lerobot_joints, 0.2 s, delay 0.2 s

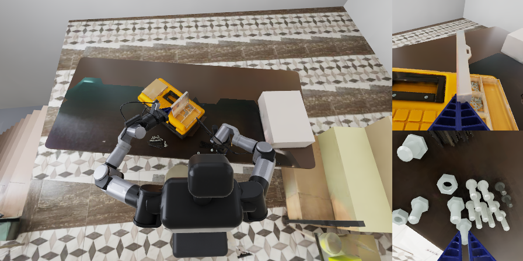R joints -64 -42 70 -82 -69 87 -84, 342 -207 23, -12 -13 -98, 76 -65 0, 9. L joints -36 64 -25 -97 103 25 119, 558 158 313, 69 -67 -26, -66 -74 13, 2. Camera -43 35 1336, 40 -2 -92, -3 -100 1
{"right_j1.pos": -64.0, "right_j2.pos": -42.2, "right_j3.pos": 69.5, "right_j4.pos": -82.5, "right_j5.pos": -68.8, "right_j6.pos": 86.9, "right_j7.pos": -84.0, "right_grip.pos": 9, "left_j1.pos": -36.2, "left_j2.pos": 64.5, "left_j3.pos": -25.0, "left_j4.pos": -96.7, "left_j5.pos": 103.1, "left_j6.pos": 25.0, "left_j7.pos": 118.6, "left_grip.pos": 2}

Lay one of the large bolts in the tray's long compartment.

{"right_j1.pos": -64.6, "right_j2.pos": -43.3, "right_j3.pos": 68.6, "right_j4.pos": -84.6, "right_j5.pos": -69.6, "right_j6.pos": 88.5, "right_j7.pos": -83.3, "right_grip.pos": 0, "left_j1.pos": -36.2, "left_j2.pos": 64.5, "left_j3.pos": -25.0, "left_j4.pos": -96.7, "left_j5.pos": 103.1, "left_j6.pos": 25.0, "left_j7.pos": 118.6, "left_grip.pos": 0}
